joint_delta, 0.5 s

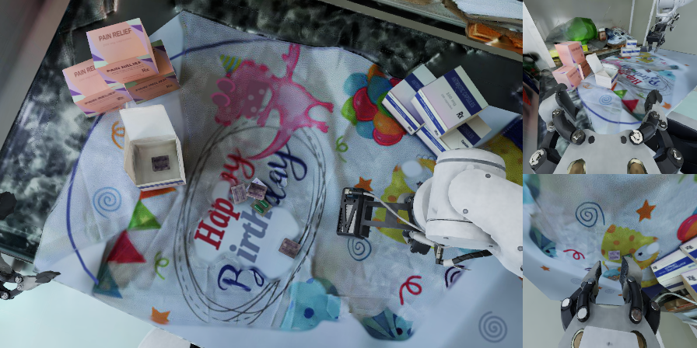R joints -15 -33 -5 -111 -31 -24 73, 327 -231 66, 0 0 -100, 100 -9 0, 34. L joints 114 -41 -82 -79 84 -36 67, 270 316 124, 62 -78 6, -78 -62 0, 120. Camera 217 -8 921, 20 1 -98, 7 -100 0

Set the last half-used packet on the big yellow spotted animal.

R487387485498528673542499
